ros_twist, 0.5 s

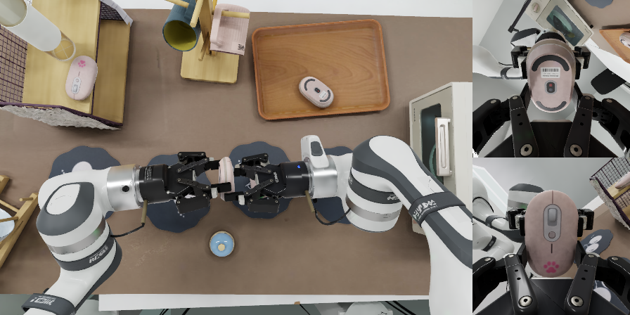R 421 3 223, -8 100 4, 76 9 -65, 60. L 441 5 247, 13 -99 0, 76 10 -65, 59. Camera 434 -8 851, 7 -1 -100, 0 -100 1

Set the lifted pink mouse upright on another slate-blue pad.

right_twist: {linear: {x: 0.000, y: -0.043, z: -0.014}, angular: {x: -0.11, y: 0.03, z: 0.00}}
right_gripper: {position: 0.019}
left_twist: {linear: {x: 0.005, y: 0.039, z: 0.005}, angular: {x: 0.08, y: -0.11, z: 0.00}}
left_gripper: {position: 0.088}
